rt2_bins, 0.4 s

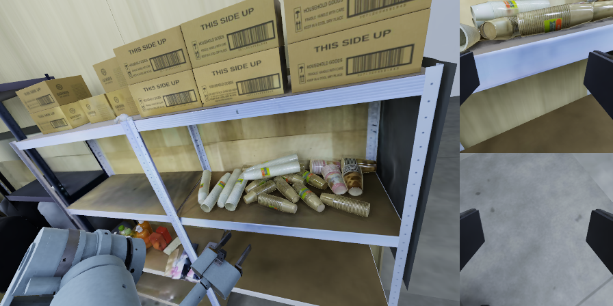R 564 -420 -286, 57 -2 -82, 0 -100 3, 88. L 381 537 -11, 98 22 0, 21 -96 -18, 88. Base. Head 54 32. Camera 145 33 613, 47 78 -41, 77 -59 -24

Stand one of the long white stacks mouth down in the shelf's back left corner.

0 128 128 128 128 128 128 4 141 189 184 127 93 153 1 128 128 128 128 128
